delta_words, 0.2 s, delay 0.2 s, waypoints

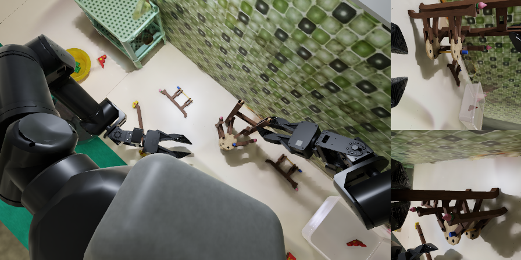R 205 632 112, -58 71 39, -56 0 -83, 16. L -26 777 51, 96 25 -15, -14 -4 -99, 31. Camera 851, 0 99 15, 100 0 0

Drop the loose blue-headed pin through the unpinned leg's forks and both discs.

R left 1 tipaway 0 close 16 L left 79 down 25 near 99 tipaway 3 cw 2 tipleft 11 close 5
